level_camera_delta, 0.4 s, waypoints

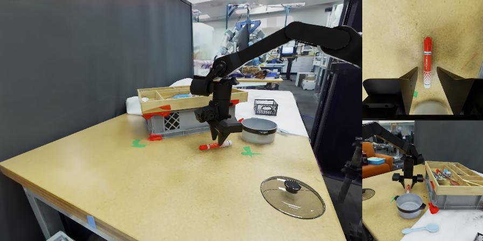R 116 270 544, -7 100 -4, -27 2 96, 40. Camera 298, -1 34 94, 100 3 0

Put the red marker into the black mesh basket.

R500518500500501500460
